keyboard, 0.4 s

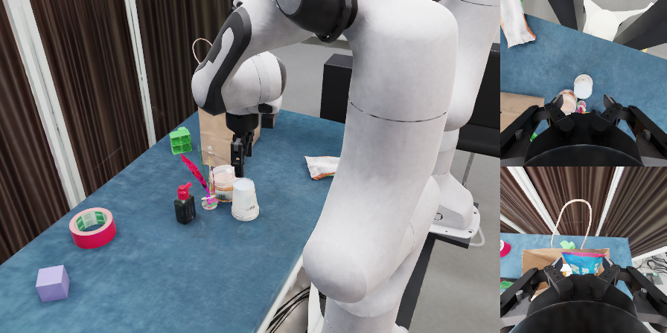R -66 490 1238, -55 80 24, 39 0 92, 85. L -27 611 898, 0 100 0, -20 0 -98, 85. Camera 764, -1 57 82, 100 2 0

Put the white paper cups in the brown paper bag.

R> d21 r47 s9 k1 l1
